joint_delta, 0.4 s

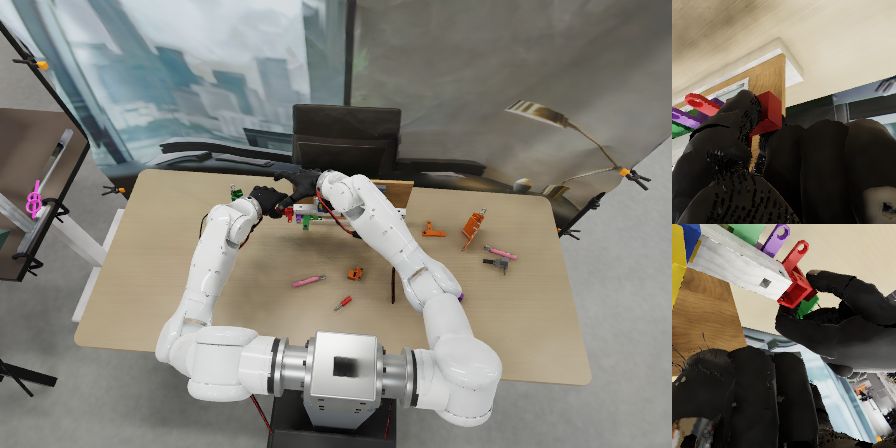R joints -37 -89 43 -73 -35 11 44, 514 181 278, -35 62 -70, -93 -27 23, 92, tips -72 -87 202, -63 -212 199, -21 -125 110, -6 -125 109, 8 -117 98. L joints 75 -55 -80 -101 49 -11 -44, 519 212 197, 0 -51 -86, 100 6 -3, 13, tips -7 133 202, 0 151 193, -19 123 108, -9 124 93, 8 116 92. Camera -135 20 1262, 50 2 -86, 7 -100 2

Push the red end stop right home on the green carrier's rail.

R500500500500500500500502t500500500i500500500l500500500 L497496504499503504499487t500500500i500500500
